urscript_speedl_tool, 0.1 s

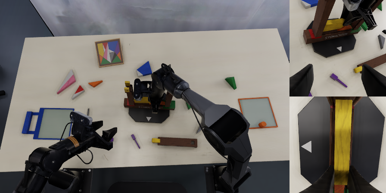R 26 805 311, -12 99 2, 6 -1 100, 15. L -139 686 160, 54 64 55, 83 -33 -45, 58. Camera 907, -1 93 37, 100 1 0

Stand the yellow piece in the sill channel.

speedl(in_tool([0.000, 0.006, 0.004, -0.02, 0.04, 0.04]), a=5) # right
rq_move(255) # right
speedl(in_tool([0.000, 0.000, 0.000, 0.00, 0.00, 0.00]), a=5) # left
rq_move(105) # left
